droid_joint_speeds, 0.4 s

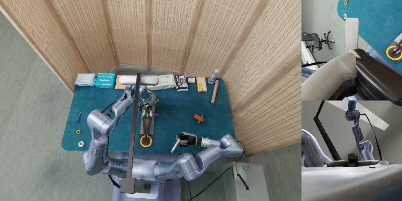R joints 33 -72 157 58 45 99 -220, 181 -213 275, -28 69 66, 53 69 -49, 11, tips -8 105 111, -23 113 142, -29 85 92, -45 83 82, -60 78 70. L joints -147 -57 30 -58 0 -68 41, 332 36 399, -37 61 -70, 38 -59 -71, 18, tips -3 95 111, 16 112 141, 19 65 66, 34 65 59, 50 71 53. Camera -83 -48 1322, 46 2 -89, 5 -100 0

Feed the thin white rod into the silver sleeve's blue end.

[0.14, 0.09, -0.07, 0.12, 0.03, -0.03, -0.17, 1.00, 0.000, 0.000, 0.000, 0.000, 0.000, 0.000, 0.000, 0.000, 0.000, 0.000, 0.000, 0.000, 0.000, 0.000, 0.000, 0.00, 0.00, 0.00, 0.00, 0.00, 0.00, 0.00, 1.00, 0.000, 0.000, 0.000, 0.000, 0.000, 0.000, 0.000, 0.000, 0.000, 0.000, 0.000, 0.000, 0.000, 0.000, 0.000]
